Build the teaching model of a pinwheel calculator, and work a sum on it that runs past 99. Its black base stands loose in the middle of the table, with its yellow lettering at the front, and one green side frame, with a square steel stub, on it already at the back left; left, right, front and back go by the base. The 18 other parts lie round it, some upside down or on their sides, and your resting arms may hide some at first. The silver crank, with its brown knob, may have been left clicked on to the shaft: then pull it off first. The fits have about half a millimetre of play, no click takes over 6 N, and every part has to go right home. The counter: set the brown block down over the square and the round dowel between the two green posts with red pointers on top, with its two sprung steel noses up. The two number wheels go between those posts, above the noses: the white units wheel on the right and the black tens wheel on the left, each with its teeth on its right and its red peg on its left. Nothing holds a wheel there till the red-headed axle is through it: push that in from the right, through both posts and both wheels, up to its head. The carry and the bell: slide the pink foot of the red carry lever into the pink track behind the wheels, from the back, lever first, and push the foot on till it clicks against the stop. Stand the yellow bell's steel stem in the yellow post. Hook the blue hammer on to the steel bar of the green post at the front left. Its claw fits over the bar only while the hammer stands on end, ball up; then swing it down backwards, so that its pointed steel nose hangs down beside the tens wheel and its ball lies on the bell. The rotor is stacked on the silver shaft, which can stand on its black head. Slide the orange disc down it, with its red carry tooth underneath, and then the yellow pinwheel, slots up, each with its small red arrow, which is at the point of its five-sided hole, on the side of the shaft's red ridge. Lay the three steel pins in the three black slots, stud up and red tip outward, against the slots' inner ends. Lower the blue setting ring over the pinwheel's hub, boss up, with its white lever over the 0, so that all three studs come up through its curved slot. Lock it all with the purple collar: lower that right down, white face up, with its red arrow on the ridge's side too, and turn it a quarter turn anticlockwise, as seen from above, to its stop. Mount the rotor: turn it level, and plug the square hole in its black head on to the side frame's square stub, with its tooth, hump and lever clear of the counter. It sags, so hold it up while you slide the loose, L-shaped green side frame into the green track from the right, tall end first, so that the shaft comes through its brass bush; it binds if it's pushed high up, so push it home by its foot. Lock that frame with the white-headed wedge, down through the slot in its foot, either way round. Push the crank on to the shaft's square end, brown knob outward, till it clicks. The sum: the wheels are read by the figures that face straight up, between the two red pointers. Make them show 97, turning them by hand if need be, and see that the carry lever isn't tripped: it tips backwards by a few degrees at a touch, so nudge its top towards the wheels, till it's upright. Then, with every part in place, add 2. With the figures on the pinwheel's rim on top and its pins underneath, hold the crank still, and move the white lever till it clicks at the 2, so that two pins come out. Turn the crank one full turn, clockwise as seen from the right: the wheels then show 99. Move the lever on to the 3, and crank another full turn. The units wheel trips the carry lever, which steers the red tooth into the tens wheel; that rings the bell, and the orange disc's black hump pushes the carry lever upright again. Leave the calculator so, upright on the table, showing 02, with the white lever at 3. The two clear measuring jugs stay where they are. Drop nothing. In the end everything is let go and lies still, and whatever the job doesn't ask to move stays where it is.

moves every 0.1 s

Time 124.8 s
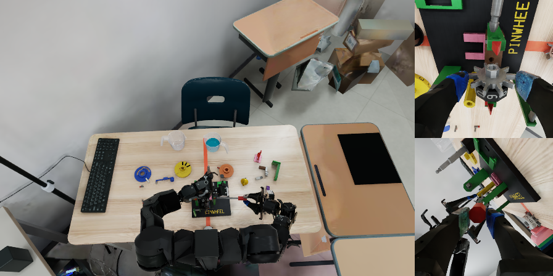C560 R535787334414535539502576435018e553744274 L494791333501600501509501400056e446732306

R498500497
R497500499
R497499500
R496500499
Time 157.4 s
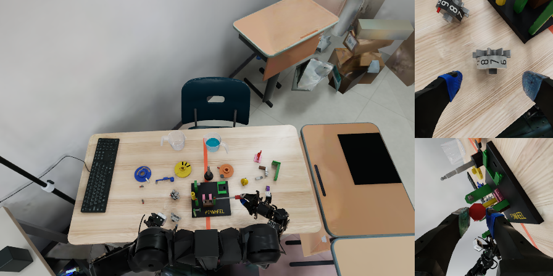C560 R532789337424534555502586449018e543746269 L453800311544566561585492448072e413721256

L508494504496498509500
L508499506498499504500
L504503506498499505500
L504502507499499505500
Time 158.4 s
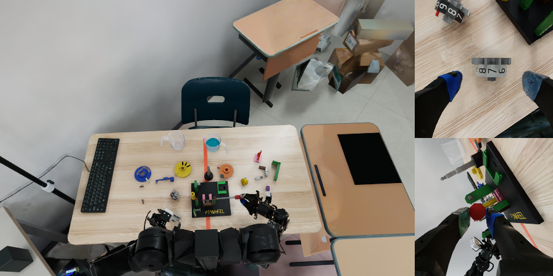C560 R532789337424534555502586449018e543746269 L455800313535573559587499450072e413722257

hold
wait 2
L502503504
L503507507
L502506505
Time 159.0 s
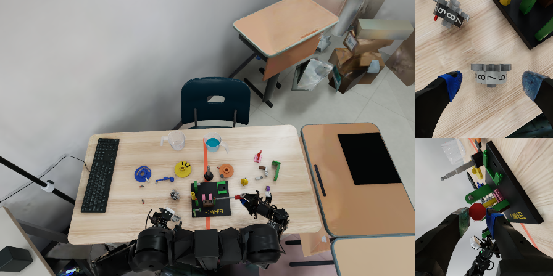C560 R532789337424534555502586449018e543746269 L457801315535572560587499451072e414724257

L501506504
L502507504
L502508504
L502507503
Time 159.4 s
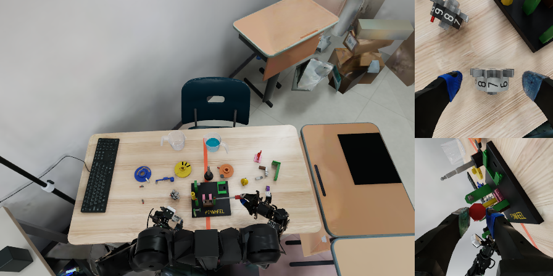C560 R532789337424534555502586449018e543746269 L458803317535572560587499451072e416726258

L502507503
L502506504
L502505503
L500503501
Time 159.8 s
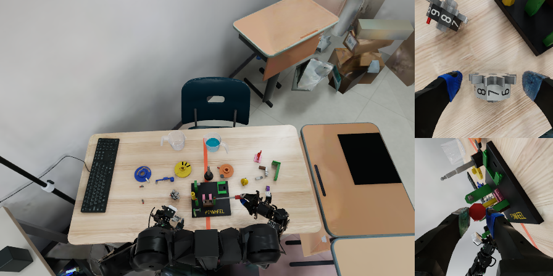C560 R532789337424534555502586449018e543746269 L458805319535572560587499451072e417728258

L500502499
L499502499499500499471
L500502499499500499471
L499501500500500500482
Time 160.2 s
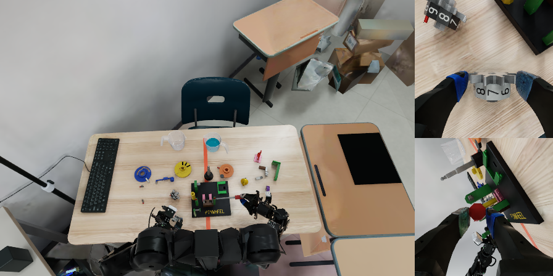C560 R532789337424534555502586449018e543746269 L459806318535572559587499450056e417728259

L499501500500500500488
L499501500500500500488
L499501500500500500488
hold
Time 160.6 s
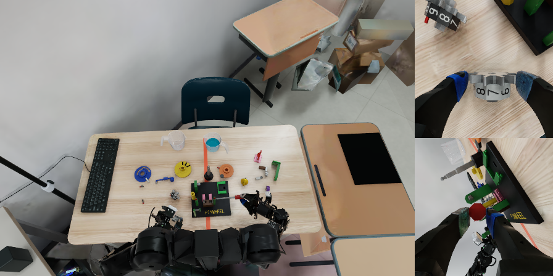C560 R532789337424534555502586449018e543746269 L459806319535572560587499450056e417728259

hold
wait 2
L500487499
L501473499499501501490
L511456501499510501490
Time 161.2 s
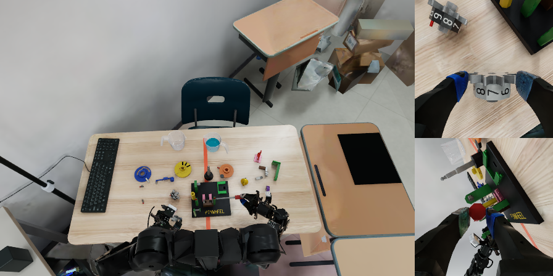C560 R532789337424534555502586449018e543746269 L458802318535574558586499450056e415726258

L520446503500517502490
L526446503500519502490
L531450503500519501490
L534457503500520501490
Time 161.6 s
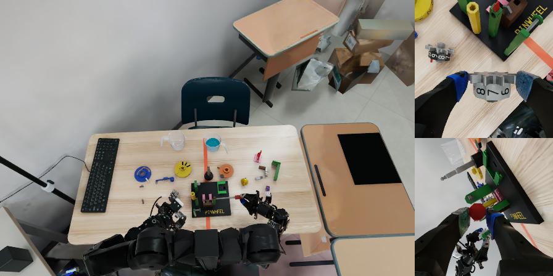C560 R532789337424534555502586449018e543746269 L468783317544579543570500428056e409717263

L535462503501520502490
L536469505501519502490
L539475504501519501490
L539483505500519500490
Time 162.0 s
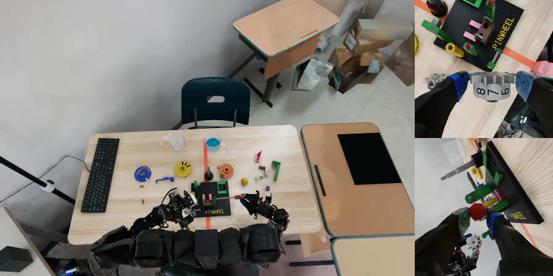C560 R532789337424534555502586449018e543746269 L481773318550582529548501412056e413723270

L538489505500520501490
L535499508500520502490
L533506509499519502490e529524529
L528516511499518502490e529518529
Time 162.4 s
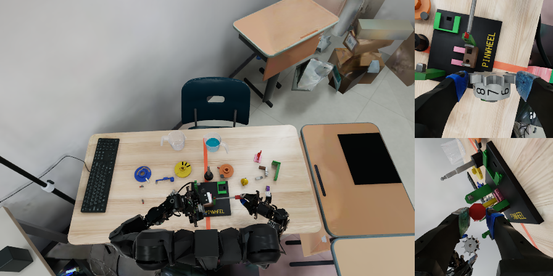C560 R532789337424534555502586449018e543746269 L494775320553584512522500402056e422733281

L525520513499517502490
L514516509499511502490
L509512512500505500490
L506513512500503500490
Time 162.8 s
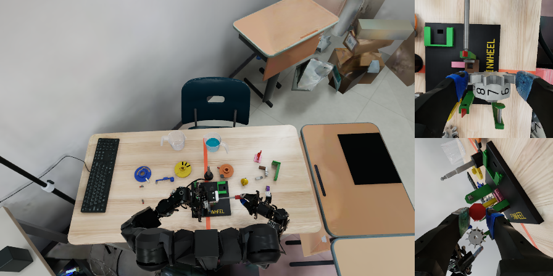C560 R532789337424534555502586449018e543746269 L499782324552586504509499400056e429736288

L505513512500503500490e505495518
L505507507e500491516
L501506508
L502505508
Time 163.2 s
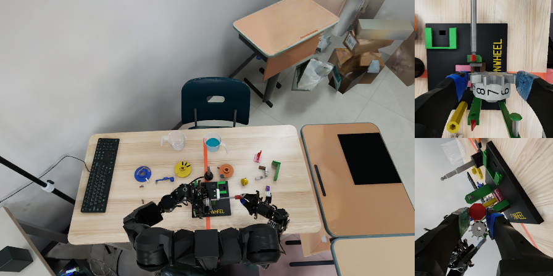C560 R532789337424534555502586449018e543746269 L500786327551586503507499400056e431734293

L502505507
L503504505e501494510
L503504505e500493510
L501503506
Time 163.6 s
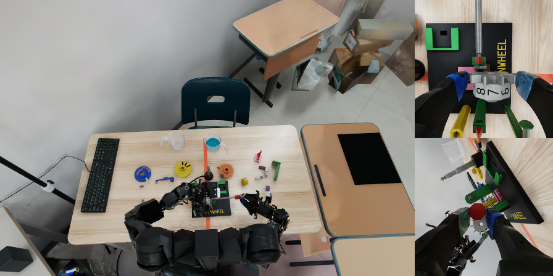C560 R532789337424534555502586449018e543746269 L501788329551586502505499400056e431733296

L501503506
L503501503
L503500500
L502499500
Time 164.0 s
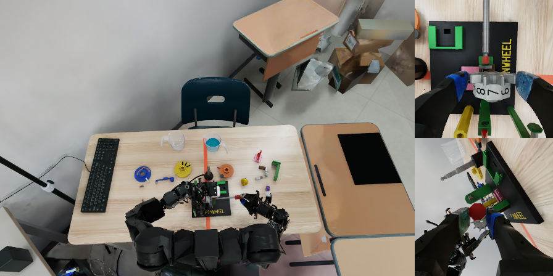C560 R532789337424534555502586449018e543746269 L501789331551586503507499400056e432733296

L502498500
L502498500
L503498499
L502499499
hold
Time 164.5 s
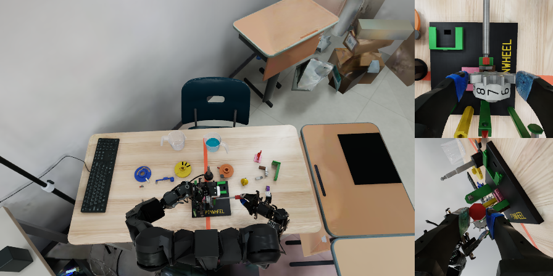C560 R532789337424534555502586449018e543746269 L501789331552586503507499400056e432733297

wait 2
L501500501
L503501501500501501490
L504501503
L502503504
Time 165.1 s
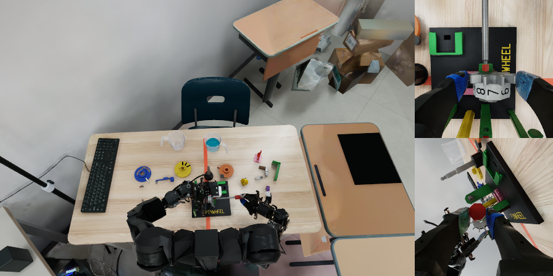C560 R532789337424534555502586449018e543746269 L503789331552585502505499400056e434733297

L500505505
L501505504
L501502503
hold
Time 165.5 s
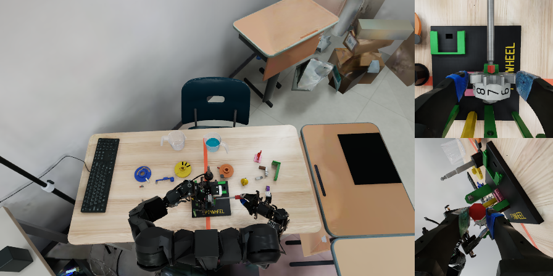C560 R532789337424534555502586449018e543746269 L503790333551586502506499400056e435734298

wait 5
R499500500
R498500500
R497500500
R496500500
R495500500
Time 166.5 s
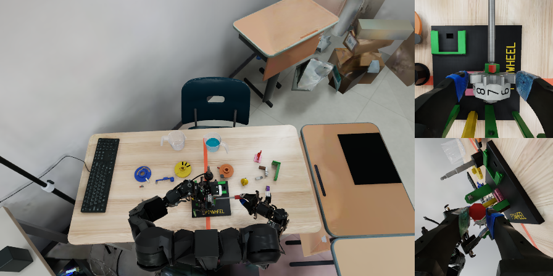C560 R532789337424534555502586449018e543746269 L503790333551586502506499400056e435734298

R495500501
R496500501
R497500500
R495500500
